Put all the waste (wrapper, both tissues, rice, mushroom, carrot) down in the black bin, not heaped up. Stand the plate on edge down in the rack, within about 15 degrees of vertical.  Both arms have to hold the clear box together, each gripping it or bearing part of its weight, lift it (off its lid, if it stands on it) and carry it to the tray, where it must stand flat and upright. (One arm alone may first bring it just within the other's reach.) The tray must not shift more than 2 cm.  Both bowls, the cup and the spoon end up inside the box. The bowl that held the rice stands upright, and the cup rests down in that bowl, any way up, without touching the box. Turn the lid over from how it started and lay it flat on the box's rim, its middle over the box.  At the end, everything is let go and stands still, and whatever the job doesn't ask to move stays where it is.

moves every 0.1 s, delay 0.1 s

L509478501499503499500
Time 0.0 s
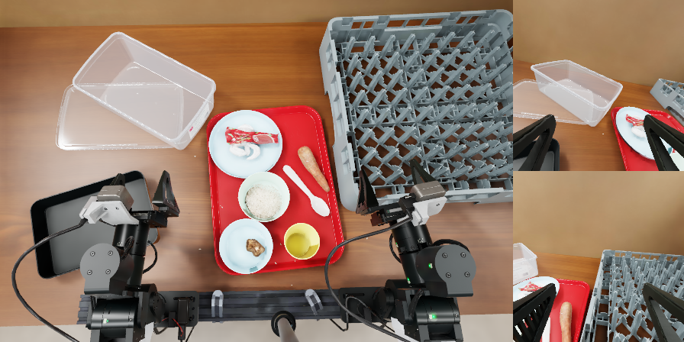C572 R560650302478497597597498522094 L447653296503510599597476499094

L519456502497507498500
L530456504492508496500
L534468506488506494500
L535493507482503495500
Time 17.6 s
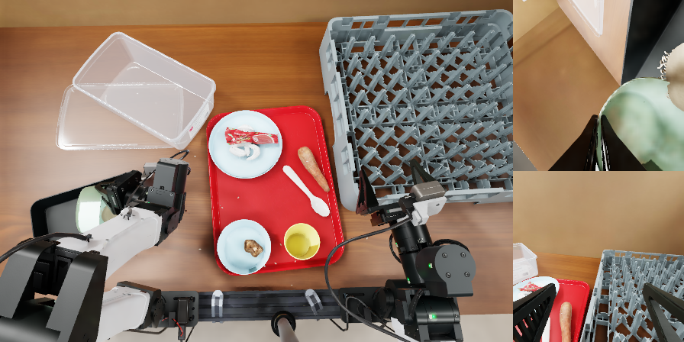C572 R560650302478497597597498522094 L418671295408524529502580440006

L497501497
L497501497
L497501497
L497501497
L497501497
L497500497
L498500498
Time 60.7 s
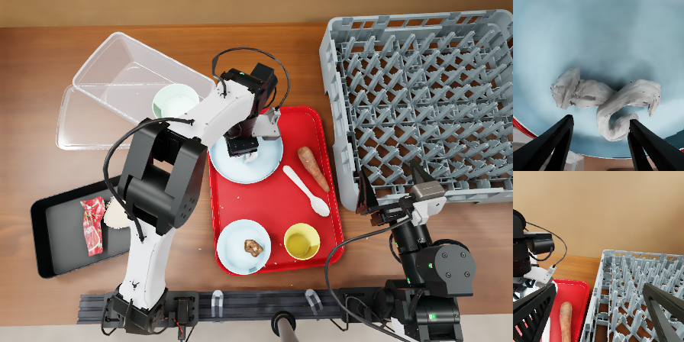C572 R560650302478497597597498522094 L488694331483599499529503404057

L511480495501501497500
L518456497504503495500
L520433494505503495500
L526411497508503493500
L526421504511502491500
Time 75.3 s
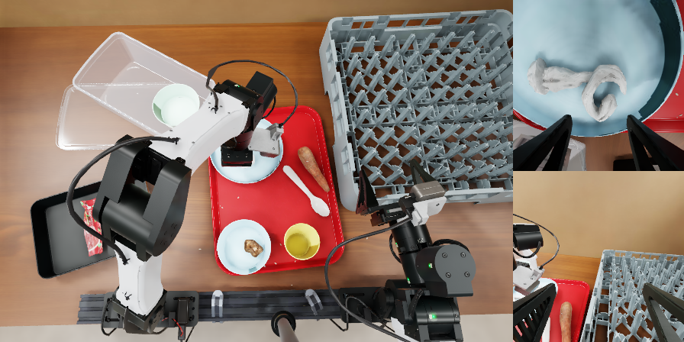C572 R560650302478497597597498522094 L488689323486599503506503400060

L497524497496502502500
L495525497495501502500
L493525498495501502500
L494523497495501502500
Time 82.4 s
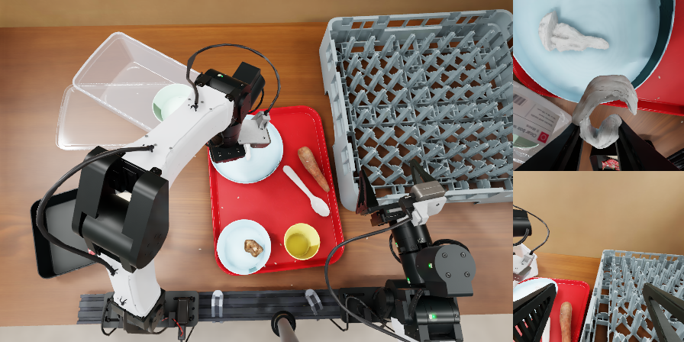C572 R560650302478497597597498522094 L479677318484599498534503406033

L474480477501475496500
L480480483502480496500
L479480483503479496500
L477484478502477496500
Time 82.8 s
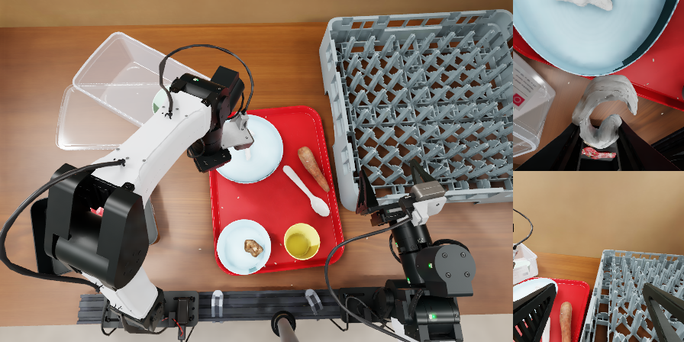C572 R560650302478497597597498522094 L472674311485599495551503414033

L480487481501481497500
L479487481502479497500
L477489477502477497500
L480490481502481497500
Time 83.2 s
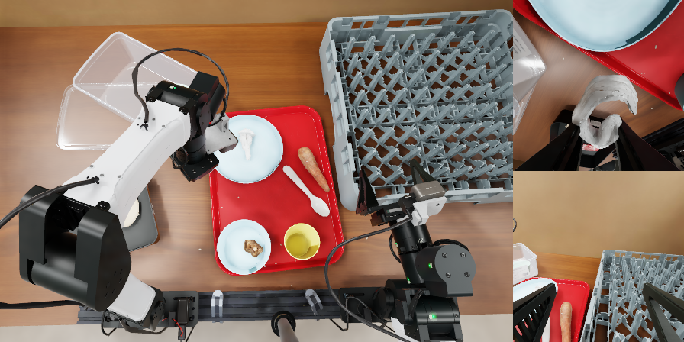C572 R560650302478497597597498522094 L464673304487599490568502426033

L479490480503480497500
L477493476502477497500
L481494481502481497500
L480495481503480497500
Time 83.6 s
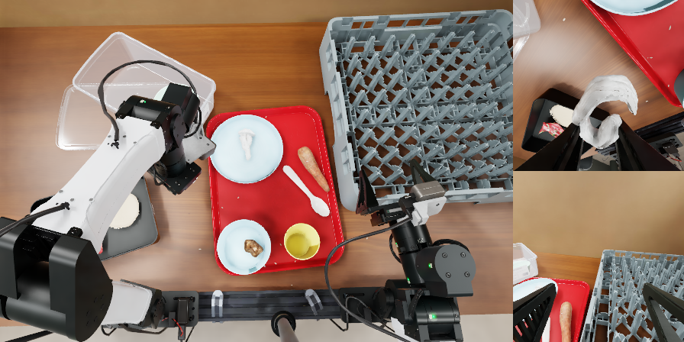C572 R560650302478497597597498522094 L456671297489599489581502442033

L478498476502478497500
L482498480502482498500
L482499481503481498500
L479502477503478498500
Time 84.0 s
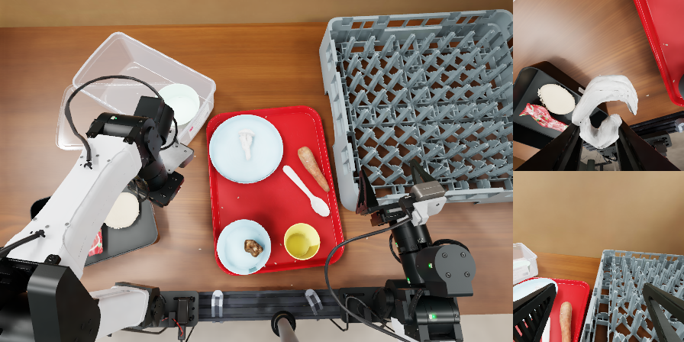C572 R560650302478497597597498522094 L449672289492599486590502457033

L482501482502482498500
L482504483504481498500
L480508480503479498500
L484506482503482498500
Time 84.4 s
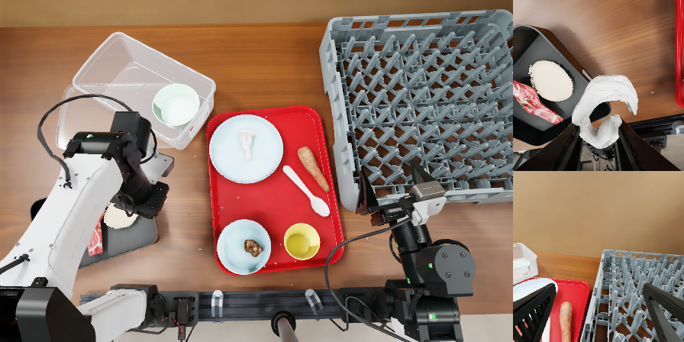C572 R560650302478497597597498522094 L441675281495599484597501477033

L485509484503482498500
L483515483504479498500
L487512485502483499500
L491518487501483499500
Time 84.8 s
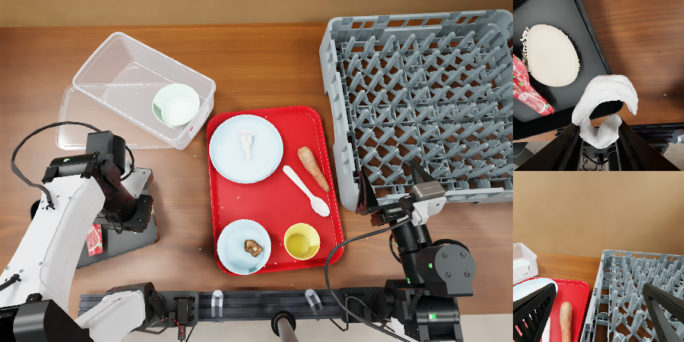C572 R560650302478497597597498522094 L436680274498599484600501496033

L493524490500483498500
L494526487498482498500
L498525490498485498500
L500522495500487498500
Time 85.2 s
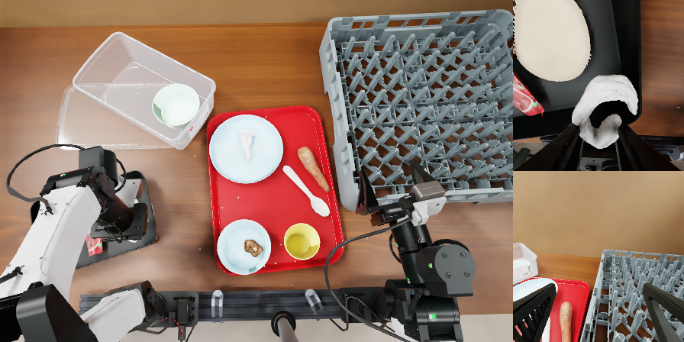C572 R560650302478497597597498522094 L433688271501599483599501511033

L501519496500489498500
L501516497500490498500
L501511498501492498500
L501509498501494499500
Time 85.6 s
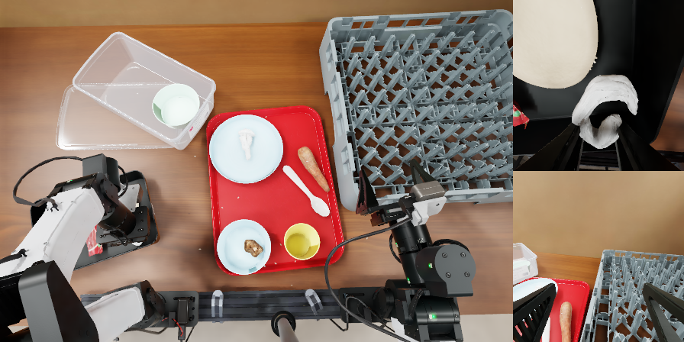C572 R560650302478497597597498522094 L433694270503598482598501519033

L501509499501496499500
L501509499500496499500
L501509498500497499500
L501509498501497499500
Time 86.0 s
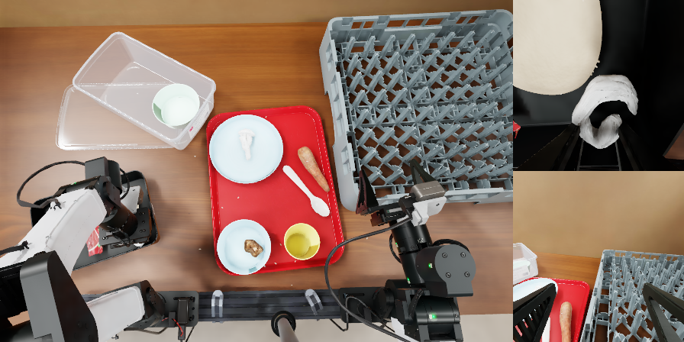C572 R560650302478497597597498522094 L433696269503598482598501521033

L501507499
L501504499
hold
L500501499501498499514
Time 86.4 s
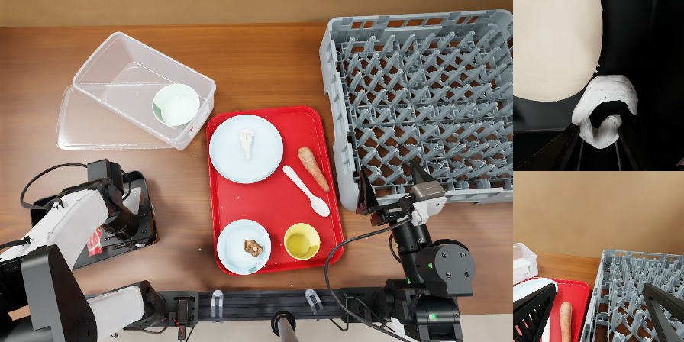C572 R560650302478497597597498522094 L433698269503598483598501521033

L500501499501498499514
L500501500501498499508
hold
hold
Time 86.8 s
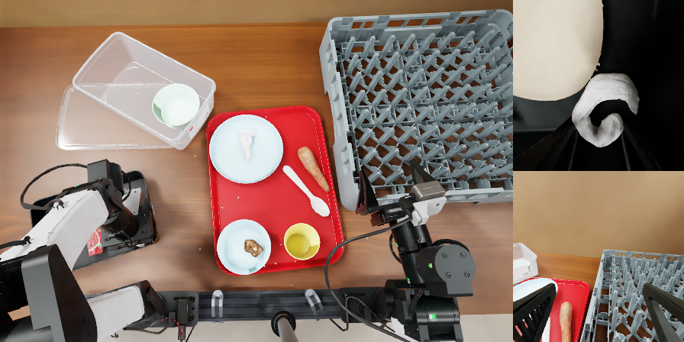C572 R560650302478497597597498522094 L434698269503598483598501522046

hold
hold
hold
hold
hold
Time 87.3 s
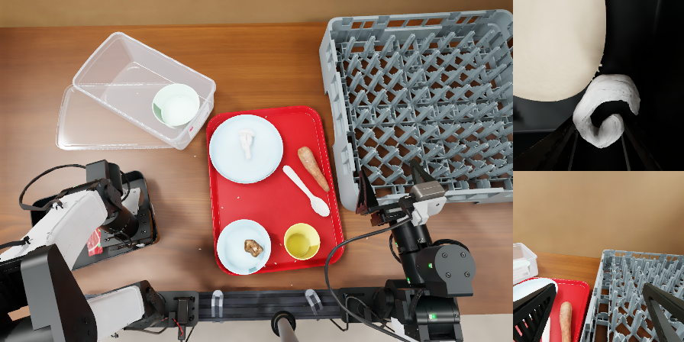C572 R560650302478497597597498522094 L433698269504599483597500523046

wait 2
L499476507504500501500
L497452515508500502500
L510439530511502503500
L524440543513504503500
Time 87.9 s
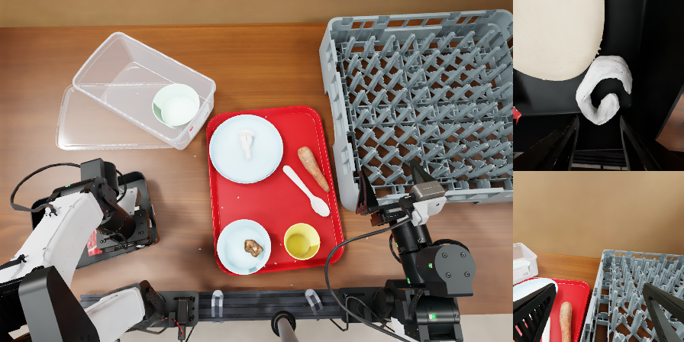C572 R560650302478497597597498522094 L434687271503599487597500523046

L535458538507502501500
L536473534504499500500
L535482531501497500500
L524488520499496500500
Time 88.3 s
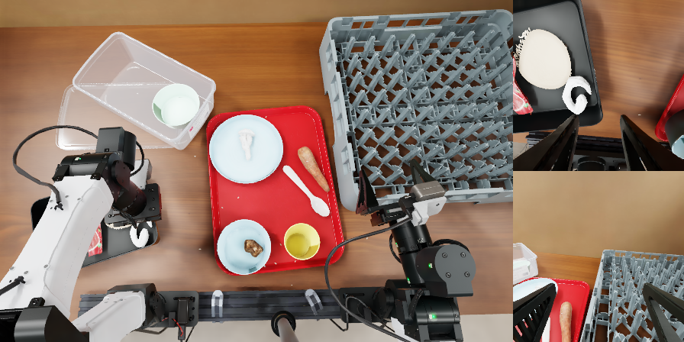C572 R560650302478497597597498522094 L445678282502600492598500517046

L524487521501496500506
L527485524502497501506
L533483530503499501500
L525487523502498500500
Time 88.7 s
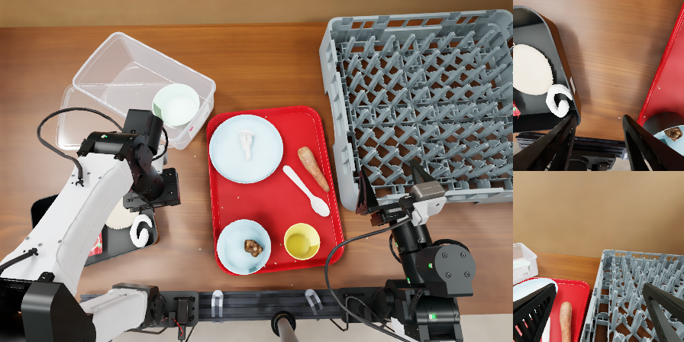C572 R560650302478497597597498522094 L454675290502600493598499519051

L525488522503498500500
L528488525503498501500
L534486530503500501500
L525489522
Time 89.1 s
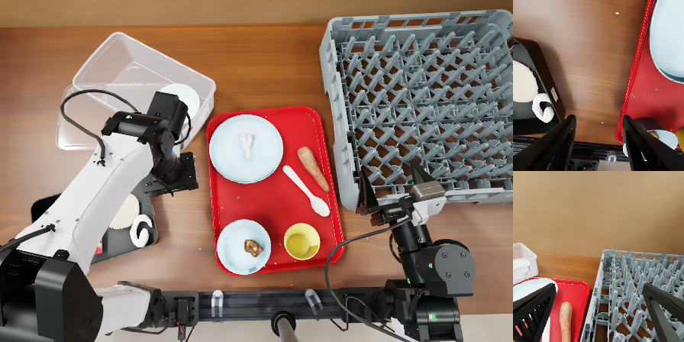C572 R560650302478497597597498522094 L462673297502600495598499520051

L525490521502499501500
L528489524503499501500
L535489530504500501500
L525491522
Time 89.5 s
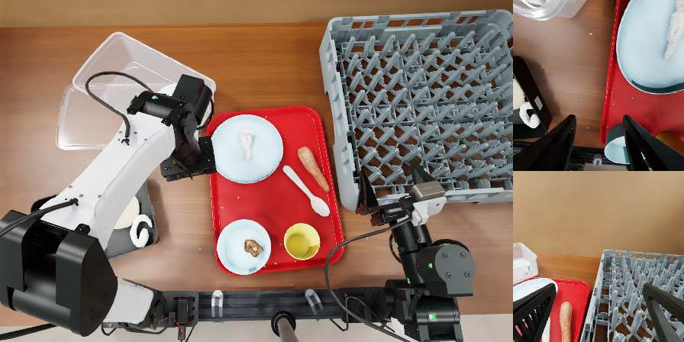C572 R560650302478497597597498522094 L471671305503600498598498520051

L525492521
L527492524502499501500
L535493530504500500500
L525494520
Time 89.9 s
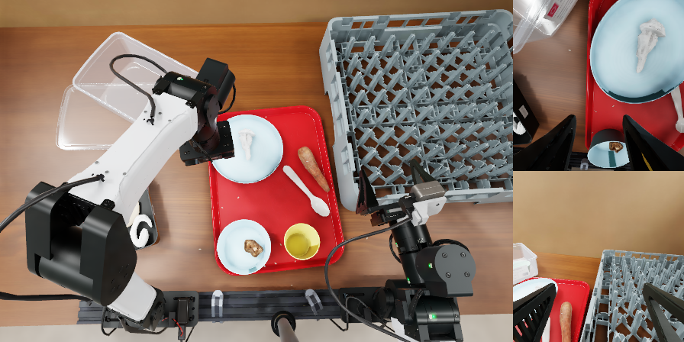C572 R560650302478497597597498522094 L480670313504600500598496521051

L525495520
L528496524502500501500
L535498530504501501500
L526499520503501502500
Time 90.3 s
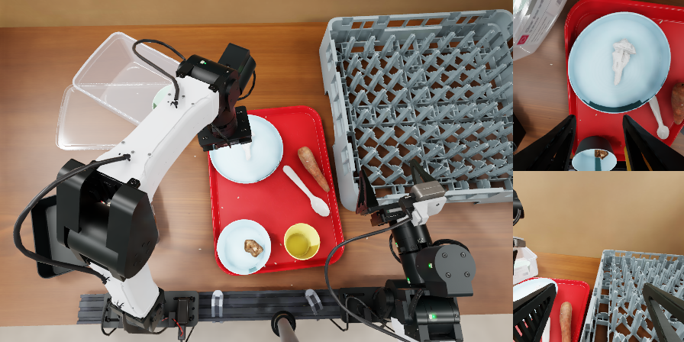C572 R560650302478497597597498522094 L488670321505600502598495521051

L523503520503501502500
L522507523503500502500
L523511525503501502500
L519510518502501503500
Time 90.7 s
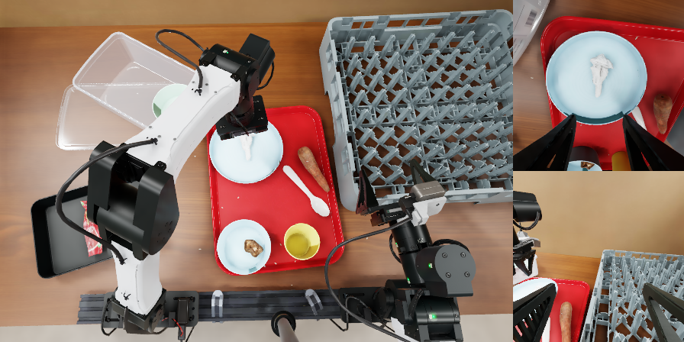C572 R560650302478497597597498522094 L495673328506600503597494522051

L508510512502500503500
L500509509501500503500
L496510508501499503500
L495512506500500504500
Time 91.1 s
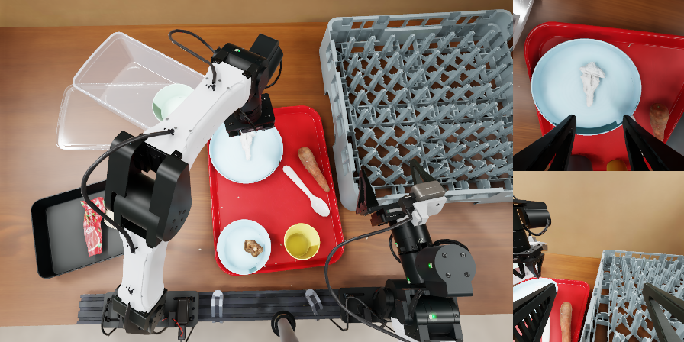C572 R560650302478497597597498522094 L497677330505600502597494522051

L493512506500499504500
L491512505500499504500
L491512504500499504500
L490513502499499504500
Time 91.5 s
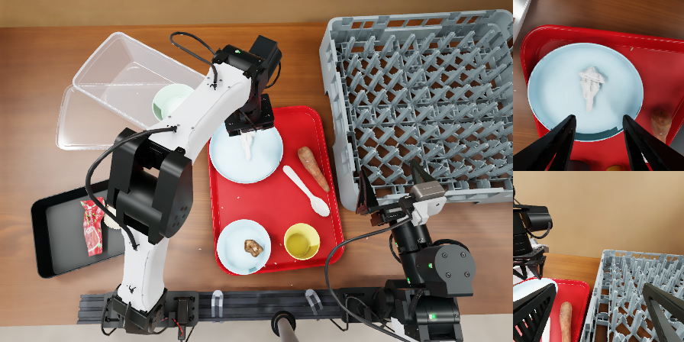C572 R560650302478497597597498522094 L497679331505600502597494523051

L490513502499499504500
L491511502499500504500
L493509502499500504500
L495507501500500504500
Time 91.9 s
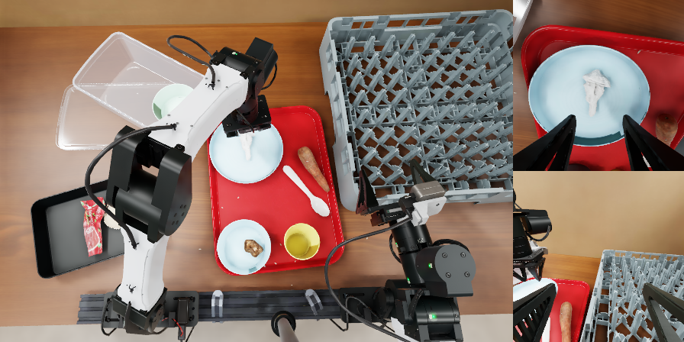C572 R560650302478497597597498522094 L495681332505600502597495524051

L496506501500501504500
L495505501500501504500
L495504501500501504500
L495504501500501504500
L495504501500501504500
L495504501500501504500
L495504501500501504500
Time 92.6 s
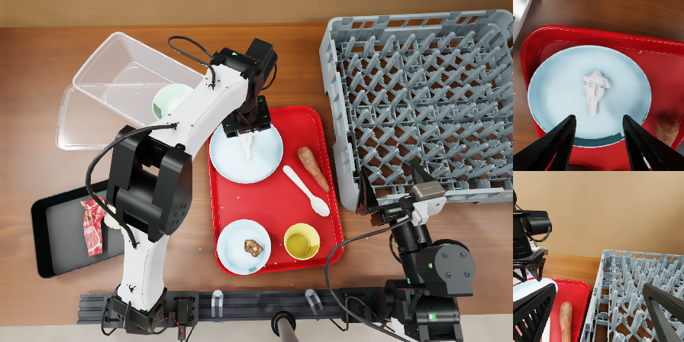C572 R560650302478497597597498522094 L495681332504600502597495524051

L496504501500501503500
L498502501
hold
hold
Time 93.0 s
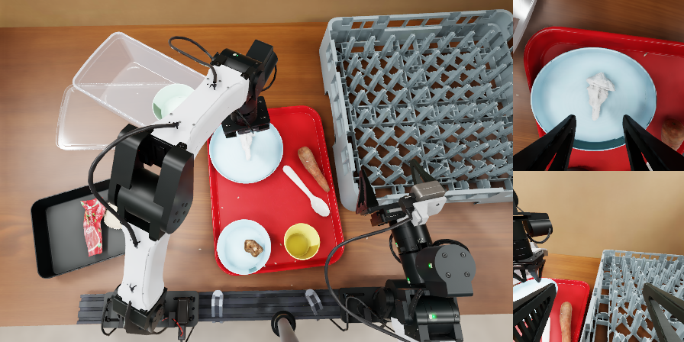C572 R560650302478497597597498522094 L494682332502600502597497524051

hold
L500512502
L499524503500502501500
L499523502
L497525498498502502500
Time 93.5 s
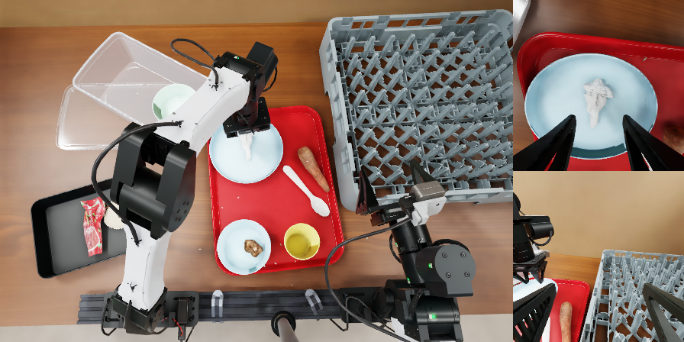C572 R560650302478497597597498522094 L494687333502600502597498523051

L498522501
L498517501
L497517499
L497515500
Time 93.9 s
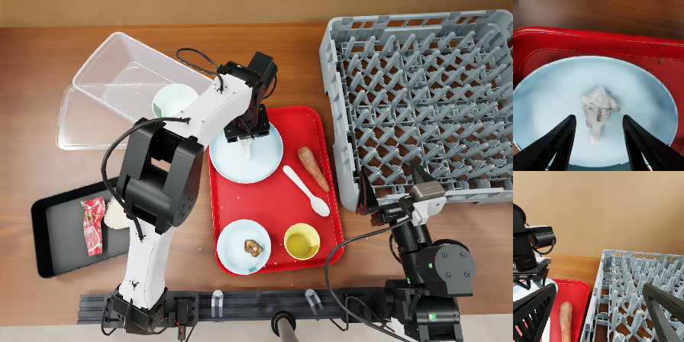C572 R560650302478497597597498522094 L494693333501600502598499522051

L497512500
L496511498
L497510496498500500500
L497509496
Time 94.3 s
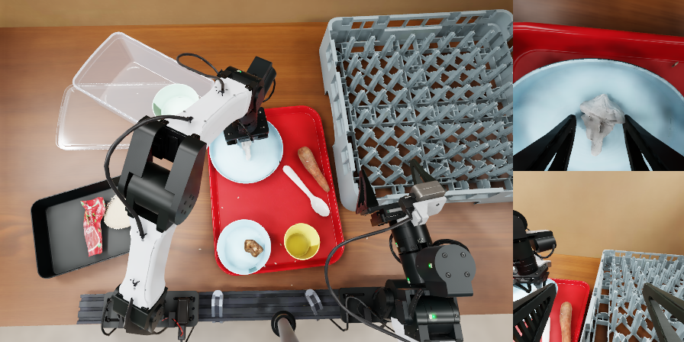C572 R560650302478497597597498522094 L494696333501600501598499522051

L498506497498500500495
L498505497498500500495
L498505497498500500494
L499505497498500500494
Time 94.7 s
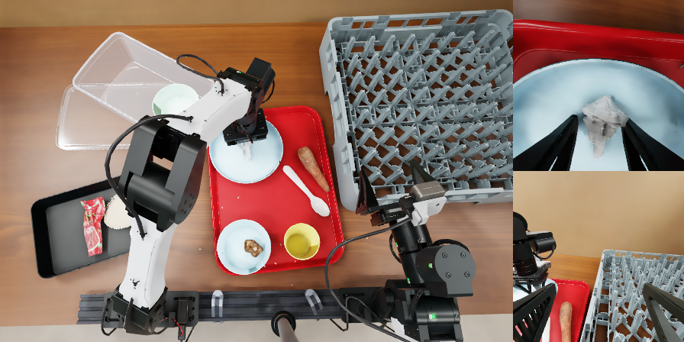C572 R560650302478497597597498522094 L493697333500600501598499522046

L499505497499500500494
L499505497499500500494
L499505497498500500494
L499505497498500500494
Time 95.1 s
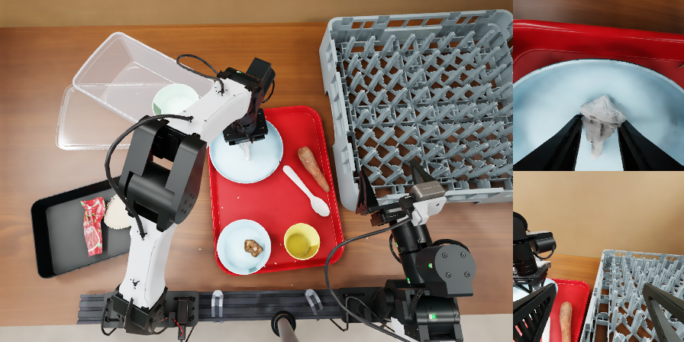C572 R560650302478497597597498522094 L493697333501600501598499522037

L499505497498500500494
L499505497498500500494
L499505497499500500494
L499505497499500500494
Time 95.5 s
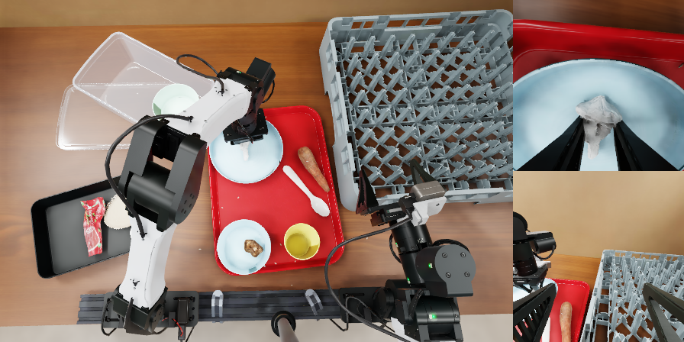C572 R560650302478497597597498522094 L494697333501600501598499522030

L499505497498500500494
L499505497498500500494
L498505497499500501494
L498505497499500501494
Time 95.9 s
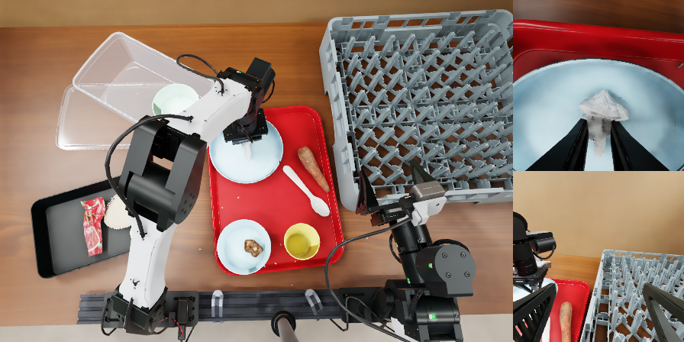C572 R560650302478497597597498522094 L494697333501600501598499522022

L498505497499500501494
L498505497499500501494
L498505497499500501494
L498505497499500501495
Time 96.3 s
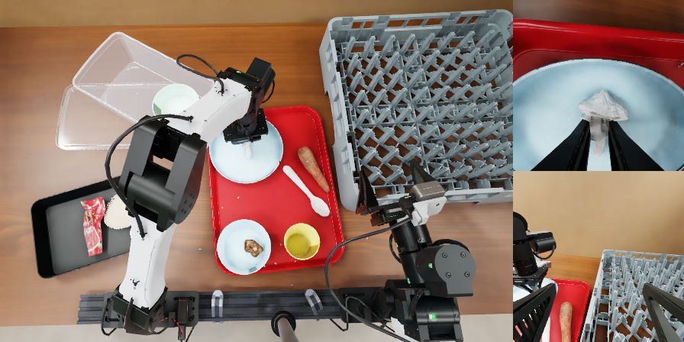C572 R560650302478497597597498522094 L494697333501600501598499522019

L498505497499500501507
L499501499500500500500
L500497501
L500497501
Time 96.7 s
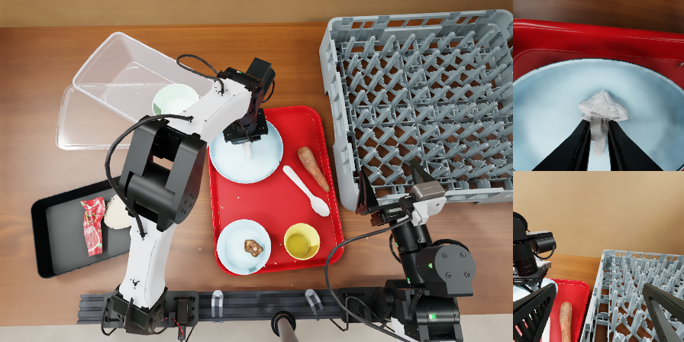C572 R560650302478497597597498522094 L494697333501600501598499522019

L500497501
L500497502
L500497502
L500497502
L501497502
L500497502
L501497503
L501497502
L501497503
L501497503
L500497503
L501497503
L501497503
L501497503
L500497503
L501497503
L501497503
L501497503
L501497503
L501497503
L501497502
L501497502
L501497502
L501497502
L500473505506500497500
L499448507510501496500
L489442497508502496500
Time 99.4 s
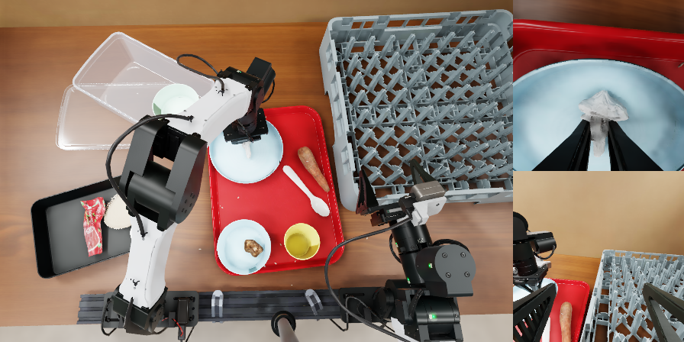C572 R560650302478497597597498522094 L493696333501600501598499521019

L481441489507503497500
L475453479504503499500
L479470479501503500500
L476478477501504500500
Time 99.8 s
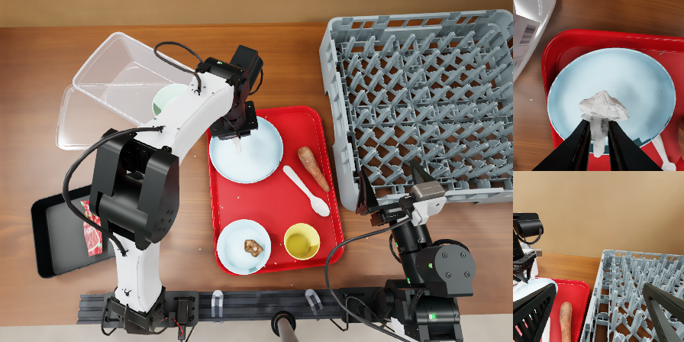C572 R560650302478497597597498522094 L486682329502600504598497520019

L473479476502504500500
L468475473503504499500
L475475480505504499500
L475478480505504499500
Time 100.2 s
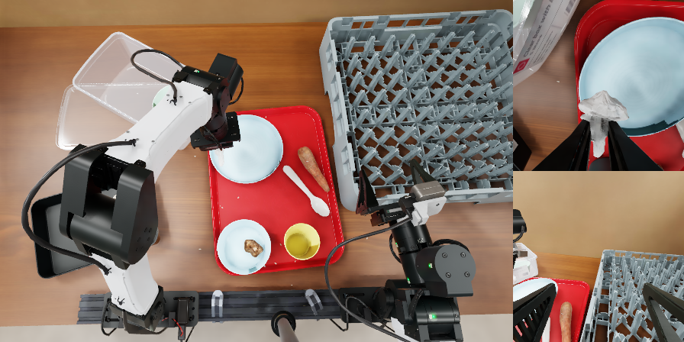C572 R560650302478497597597498522094 L477679320501600502598499517019

L472483478504505499500
L467485475504505499500
L475485482504504499500
L476486482505505499500
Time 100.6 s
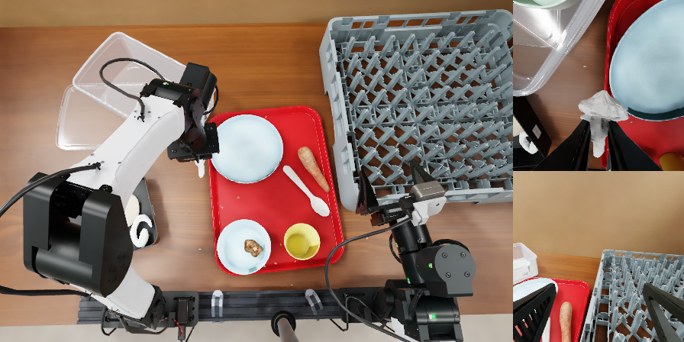C572 R560650302478497597597498522094 L466676313501600501599499515019

L473489479504505499500
L467490475504505499500
L474489482504505499500
L475490482504506499500
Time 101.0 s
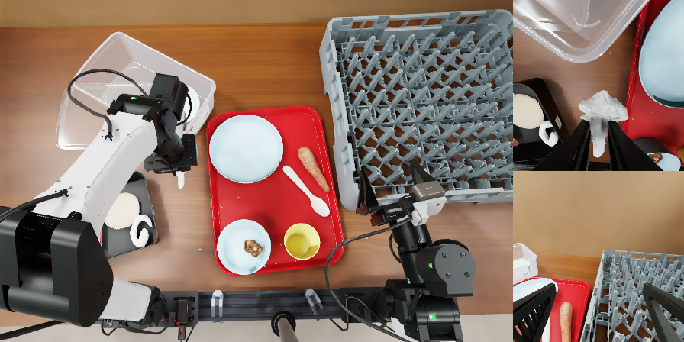C572 R560650302478497597597498522094 L456675306500600502599500513019

L473493479504507500500
L468494475503506500500
L476493481504506500500
L475494481504506500500
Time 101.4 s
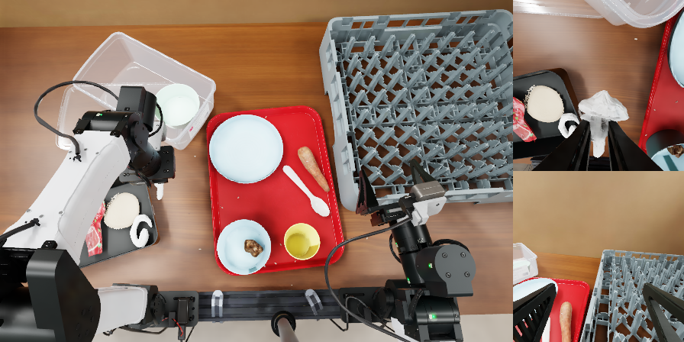C572 R560650302478497597597498522094 L446674300500600502599500510019

L472496478503507500500
L467497476503507500500
L476497481503507500500
L477498481502508500500
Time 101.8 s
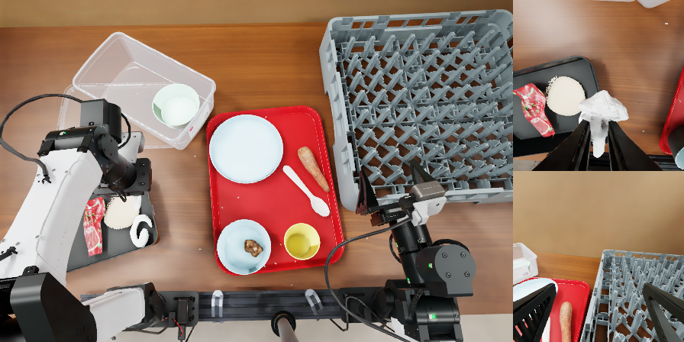C572 R560650302478497597597498522094 L434674293499600502600501508019

L474499479502508500500
L469499476502507500500
L477498481503508500500
L478502482501509500500
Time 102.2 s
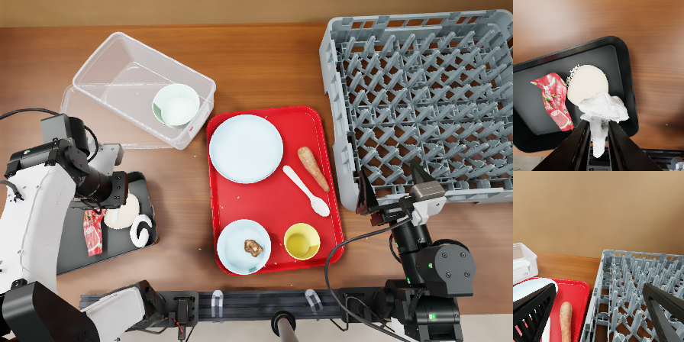C572 R560650302478497597597498522094 L423675287498600502600502506019

L476506480500508499500
L471510477499508498500
L479509483499508498500
L477508487501509499500
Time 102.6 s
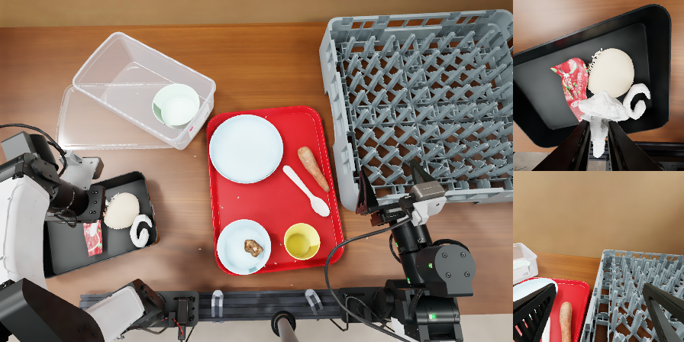C572 R560650302478497597597498522094 L413677280499600499600501503019

L472505489503509501500
L466504488504508502500
L474502492503508501500
L476508491503508501500
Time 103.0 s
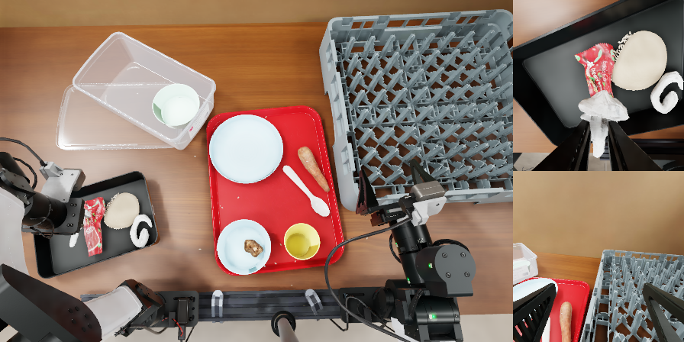C572 R560650302478497597597498522094 L403679274499600499600501499019

L473512491503508501500
L470516488503507500500
L479514490502507499500
L491517494502507499500
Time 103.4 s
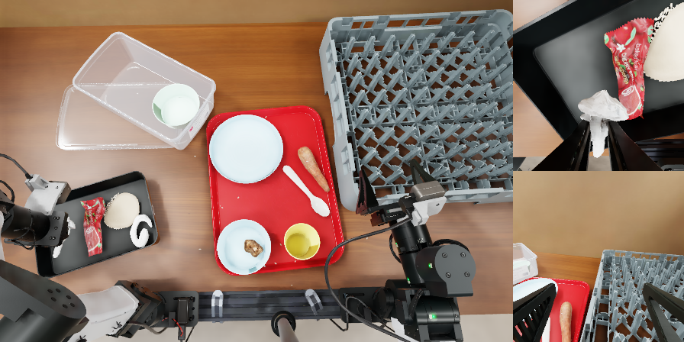C572 R560650302478497597597498522094 L393685269499600498600501496019

L498519499503506500500
L505522498502504499500
L509521495501503497500
L507517497501502497500
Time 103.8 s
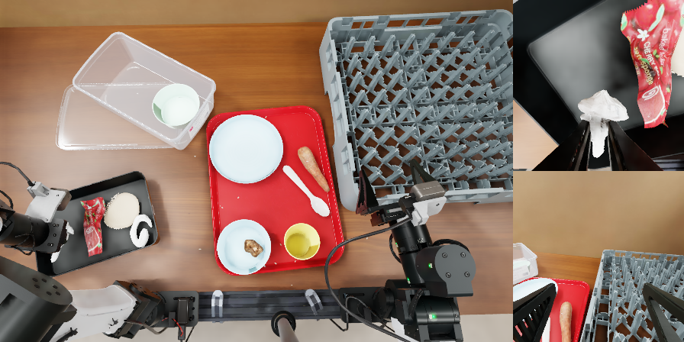C572 R560650302478497597597498522094 L392691268499600498600501491019

L506513498
L506511500
L506509500
L505509501
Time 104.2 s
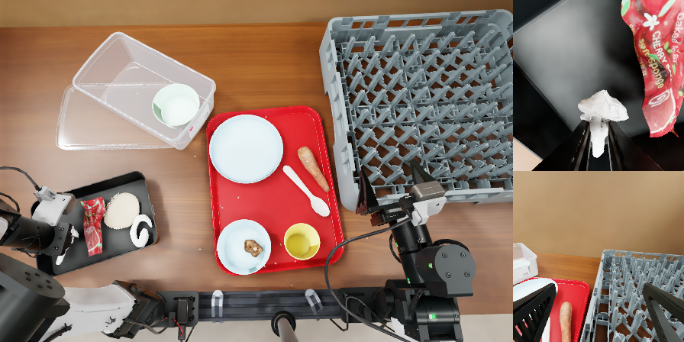C572 R560650302478497597597498522094 L392695267499600498600500490019

L506510501
L506510500
L506507500
L506504501
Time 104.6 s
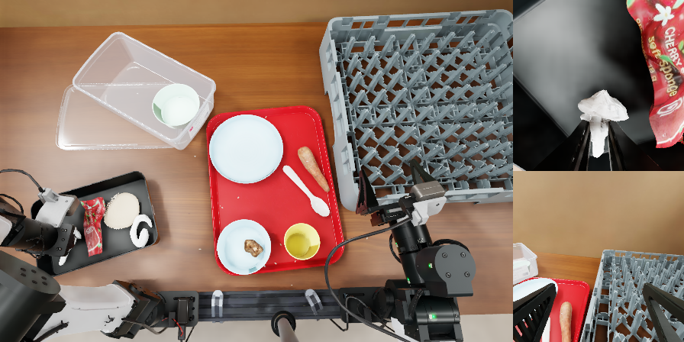C572 R560650302478497597597498522094 L392698267500600498600500490019

L505502502
L505501502503501500514
L505501502503501500514
L506501502502500499508
